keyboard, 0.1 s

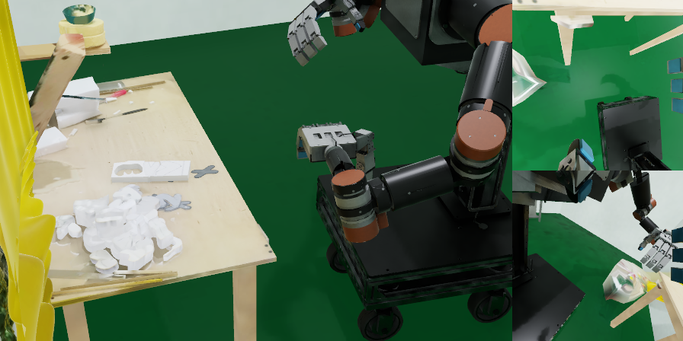R 243 889 1956, 66 57 -50, 72 -29 63, 141, tips -101 -33 150, -163 -200 128, -135 -220 124, -105 -236 123. L 202 1021 1466, 8 99 -8, -60 11 79, 144, tips -104 35 147, -157 205 127, -127 221 126, -94 234 128. Base. Camera 1107, 0 56 83, 100 0 0

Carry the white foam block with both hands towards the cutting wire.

L> middle -1 1 -1 B 5 0 -0.1
